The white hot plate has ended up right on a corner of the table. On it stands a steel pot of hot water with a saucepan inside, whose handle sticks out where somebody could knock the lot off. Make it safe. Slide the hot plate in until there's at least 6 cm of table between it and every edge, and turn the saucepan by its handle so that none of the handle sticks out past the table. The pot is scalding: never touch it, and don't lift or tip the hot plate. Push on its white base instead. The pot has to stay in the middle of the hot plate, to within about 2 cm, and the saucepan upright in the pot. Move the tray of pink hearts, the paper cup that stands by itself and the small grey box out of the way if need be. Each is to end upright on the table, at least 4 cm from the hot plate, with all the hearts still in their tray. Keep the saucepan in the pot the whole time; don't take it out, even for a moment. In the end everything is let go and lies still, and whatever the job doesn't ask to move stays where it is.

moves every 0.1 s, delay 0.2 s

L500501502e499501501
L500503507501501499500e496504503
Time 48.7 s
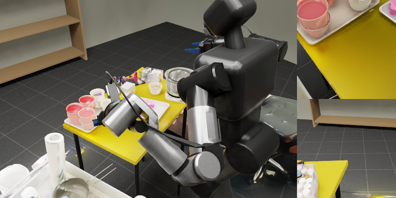C534 R554655620417526549551503586101e624681540 L463658460473561575594500534101e531648387

L499506515503502497500e490508506
L499509523504504496500e485511509
L500511531505505495500e481513512
L501511539505506494500e477515516
L504512546505508494500e473517520
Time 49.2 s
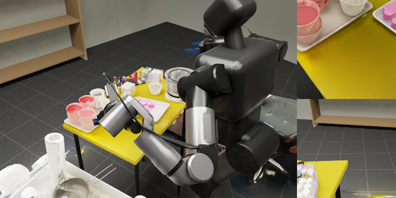C534 R554655620417526549551503586101e624681540 L463662468480558579595493530101e525652390

L507512552505510494500e470517523
L510512557504511493500e468515527
L514512561503512494500e466513530
L519511563501513495500e466511534
L524510563499514496500e465508537
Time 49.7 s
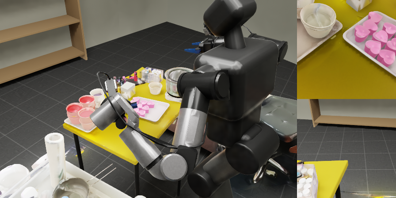C534 R554655620417526549551503586101e624681540 L467669495500554584597480512101e511659402

L528508562498515498500e465504539
L530509559497515500500e467500539
L532509554495514502500e469497540
L533510549494514503500e471493540
L532511544493514505500e473489540
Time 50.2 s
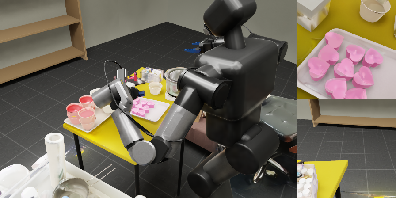C534 R554655620417526549551503586101e624681540 L480674525522558579597477490101e495661421

L528512538492512507500e475486538
L525512532493511509500e479484535
L521512526493509510500e482483532
L516513521492508510500e484483530
L512511517493507510500e487482527
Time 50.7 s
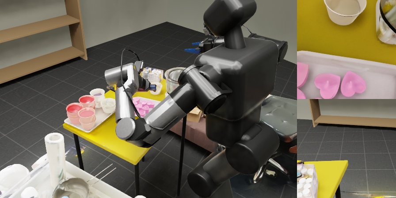C534 R554655620417526549551503586101e624681540 L494681543529571565595486473101e483655439

L508511513494506509500e489483522
L504510510495505508500e492485518
L501508508496503507500e494488514
L500505505498502506500e496491510
L500503503499501504500e498494505
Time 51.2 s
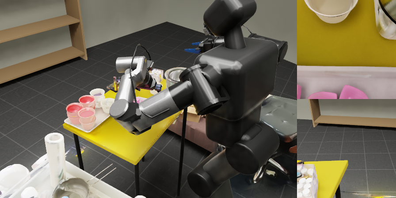C534 R554655620417526549551503586101e624681540 L498686549523581555593497465101e478648450

L500501501e499497503
hold
hold
hold
hold
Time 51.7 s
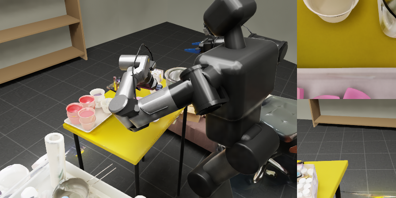C534 R554655620417526549551503586101e624681540 L498687550521582554593500464101e477646452

L500504504500500500491
L502509507500500500491
L504511508500500500494
L504511508e497493505
L504511509e496491506
L502512507
L503512508
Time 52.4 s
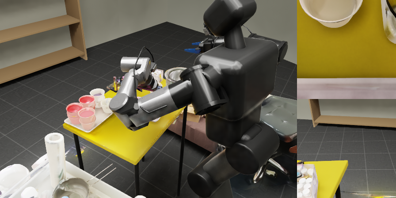C534 R554655620417526549551503586101e624681540 L499691554520582554593500464092e477646454

L504512509
L504512510
L504509507
L504508507500501500500
L503510508e502500508
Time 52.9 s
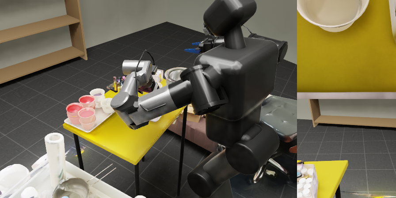C534 R554655620417526549551503586101e624681540 L501697558520582554593500464092e478647458

L504512509e502501509
L504513508
L504511507
L502509503
L501509500
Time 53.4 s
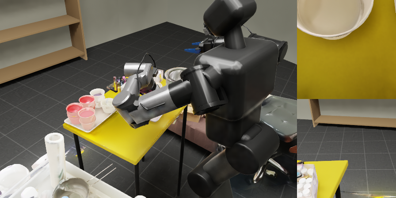C534 R554655620417526549551503586101e624681540 L502702561520582554593501464092e479648460

L498507493
L496504488
L494501487
L494501487
L493501486
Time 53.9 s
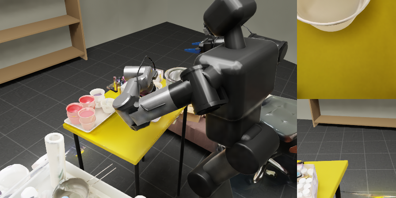C534 R554655620417526549551503586101e624681540 L501704558521582554593501463092e479649457

L492501485
L493501486
L493502486
L493502485
L492502485
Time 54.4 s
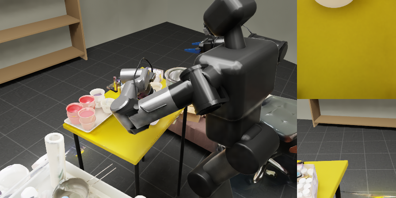C534 R554655620417526549551503586101e624681540 L497704552521582554593501463092e478648451

L493501485
L493501486
L493501486
L493501485
L493501486
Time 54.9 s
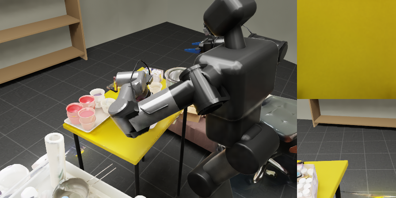C534 R554655620417526549551503586101e624681540 L494704546521582554593501463092e477646444

L494500489
L495499491
L501491504499501499500
L506483516500502499500
L512474531503507498500
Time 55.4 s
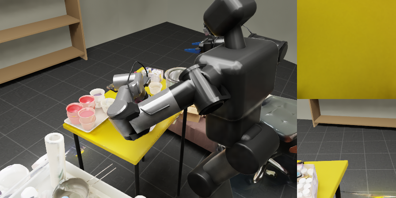C534 R554655620417526549551503586101e624681540 L491703541521582553593500463092e476644443

L514471537504510497500
L510479531503508498500
L506489520502506499500
L505496513501505499500
L506496513501504498500
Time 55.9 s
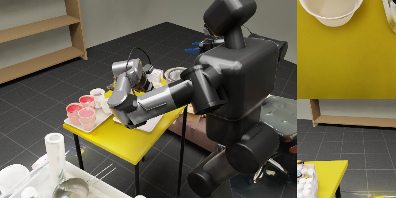C534 R554655620417526549551503586101e624681540 L496692555530579554587500451092e476643455

L506495514501504498500
L505495514502505499500
L505495514502505499500
L505498513501504498500
L505499514501504498500
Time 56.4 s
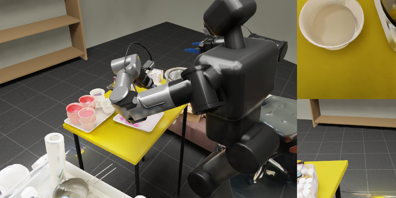C534 R554655620417526549551503586101e624681540 L498690562535577553583500445092e477643462

L505500513501504499500
L505499511501504499500
L504500510501504499500
L503500509501503499500
L504500508501503498500
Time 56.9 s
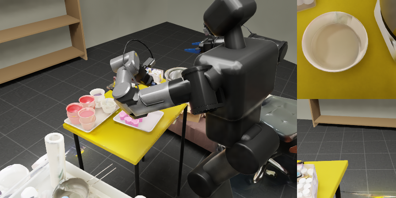C534 R554655620417526549551503586101e624681540 L499690568540575552579500439092e479642469

L504500508500503498500
L503499507500502499500e501493509
L503498507501502499500e500493507
L501500505
L501500504
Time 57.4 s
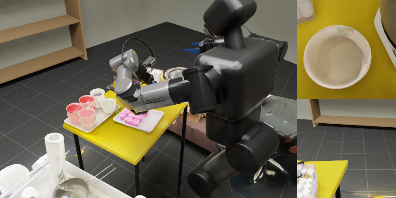C534 R554655620417526549551503586101e624681540 L501690572544574551576500435092e480641473

L503500504501502500500
L503500505
L503500505500502499500
L503500504
L502500503
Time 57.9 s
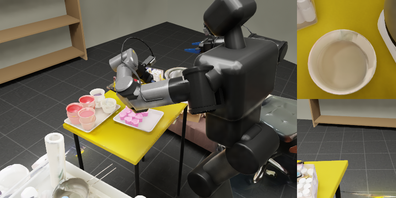C534 R554655620417526549551503586101e624681540 L501690574545573551575500434092e481640475

L503499503501501499500
L503500503
L502500504500502499500
L502499504e501494506
L503498504e500494504
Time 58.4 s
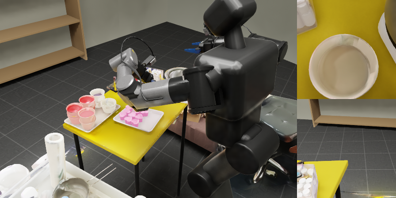C534 R554655620417526549551503586101e624681540 L501690576546573550574500432092e482640478

L501500503501501500500
L500500503
L502500504
L502499503
L502499502
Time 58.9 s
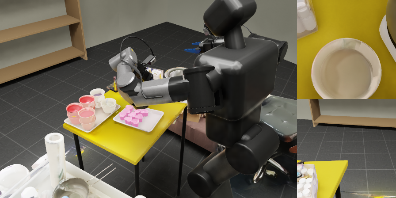C534 R554655620417526549551503586101e624681540 L501690577547573550573500432092e482639480

hold
hold
L505504503500503499500
L508508506500505499500
L510509508500505499500
L510509508500505499500
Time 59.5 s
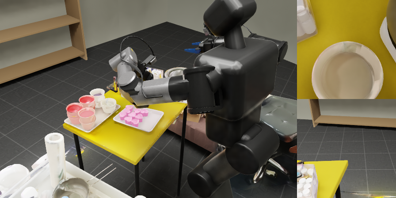C534 R554655620417526549551503586101e624681540 L503691579549572549570500429092e484639482

L508507505500504499500
L507508505
L508510506
L509511507
L508511506
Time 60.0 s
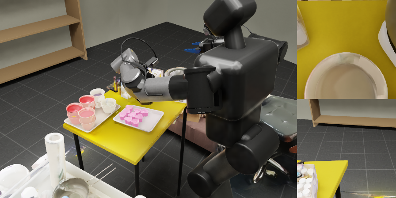C534 R554655620417526549551503586101e624681540 L507695582552571547567500425092e488639488

L508511506
L506507504
L503503502500500500476
L500500501500500500476
L500500500500500500486
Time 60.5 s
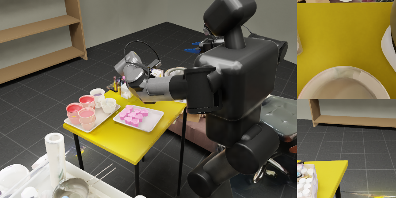C534 R554655620417526549551503586101e624681540 L509699584552571547567500425082e491640491

L500501500500500500494
L501501500500500500495
L500501500500500500495
L499495499500500500505
L499489498
L490470490
L482454484
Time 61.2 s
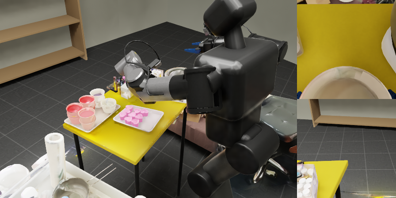C534 R554655620417526549551503586101e624681540 L510698584552571546567500425073e489638489

L477446482e475472481
L479446482e478469483
L486469489
L496490497
L502499499
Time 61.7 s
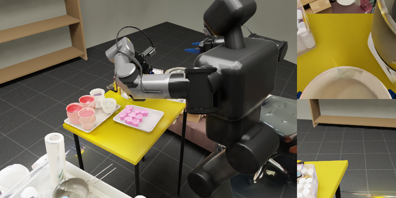C534 R554655620417526549551503586101e624681540 L500676576552571547567500426073e481631483

hold
hold
hold
L496501496e499500498
L486505486e494501488
L474509472501500499500e487503474
